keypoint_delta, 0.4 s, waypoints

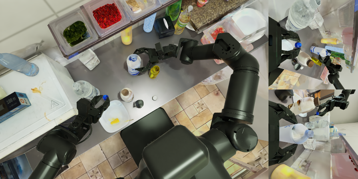R -13 845 308, -93 32 -17, -18 0 98, 86. L -166 794 84, 32 68 66, 94 -12 -33, 32. Camera 1006, 0 99 16, 100 0 0

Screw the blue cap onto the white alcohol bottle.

R500500500497499514502499486 L569461606443508525461493507
